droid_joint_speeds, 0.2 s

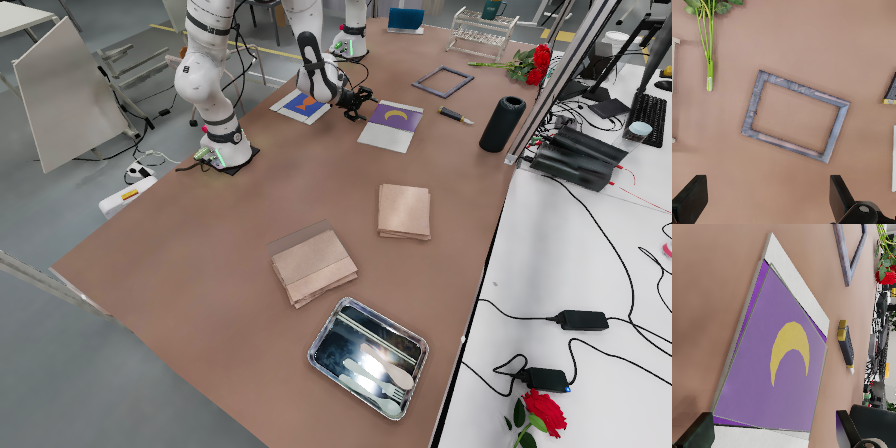R joints 30 29 25 -135 -154 133 68, 376 -32 58, 70 54 -47, 37 29 88, 88. L joints 8 8 -13 -80 2 88 -8, 594 511 484, 1 0 -100, 9 -100 0, 88. Camera 819 -1102 767, -30 51 -80, 87 50 -1

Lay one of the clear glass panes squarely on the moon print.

[0.00, -0.02, 0.00, -0.02, 0.01, 0.00, 0.00, 0.00, 0.00, 0.00, 0.00, 0.00, 0.00, 0.00, 0.00, 0.00]
